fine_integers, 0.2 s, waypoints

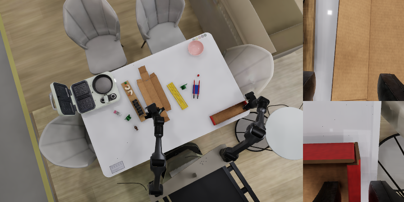R 250 -623 18, 0 1 -100, -1 -100 -1, 23. L 525 82 111, 49 0 -87, 1 -100 1, 51. Camera 401 135 1497, 13 -5 -99, -42 -91 -1
24985,-62292,1792,-31335,118,-40,2279,52527,8201,11146,30338,119,7980,5083

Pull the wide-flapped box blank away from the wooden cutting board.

24810,-62283,3789,-31600,119,-272,2438,52533,8125,11267,30306,64,8060,5178
